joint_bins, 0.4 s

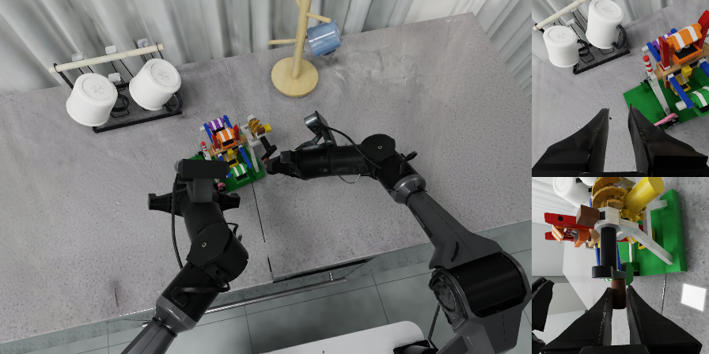R joints 4 111 -81 75 56 -28, 437 -69 115, 30 85 -43, 12 -48 -87, 13. L joints -49 101 -90 55 61 -53, 410 93 175, 78 22 -58, -4 -91 -40, 18. Camera 141 -2 759, 39 -7 -92, -20 -98 -1

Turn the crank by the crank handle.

118 128 124 125 137 128 0 128 128 128 128 128 128 45
